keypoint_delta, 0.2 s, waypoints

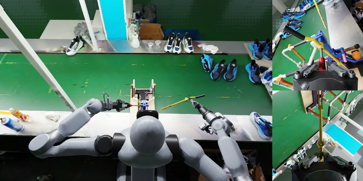R 374 952 541, -35 36 86, -71 -71 1, 10. L -60 1062 544, 76 57 30, -1 48 -88, 16. Camera 1330, -1 84 54, 100 1 0

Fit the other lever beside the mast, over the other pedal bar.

R482502501470488494483503488 L500500500500492515499508486
